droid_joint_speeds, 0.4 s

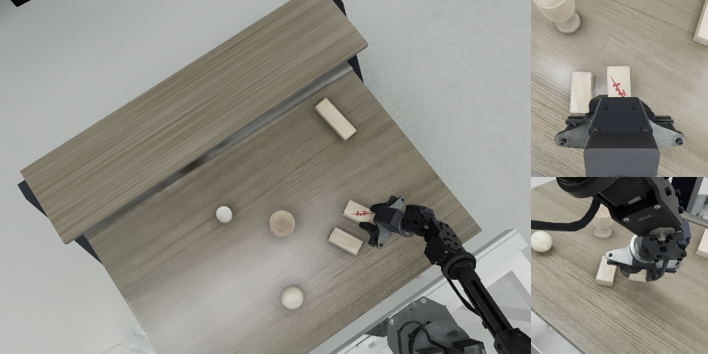R joints -21 -7 50 38 35 -79, 254 -33 42, 39 23 -89, 49 -87 -1, 29. Camera 284 185 934, 16 -10 -98, -53 -85 0

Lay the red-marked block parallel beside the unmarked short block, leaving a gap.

[-0.06, 0.10, 0.06, 0.19, -0.08, -0.31, 0.67]
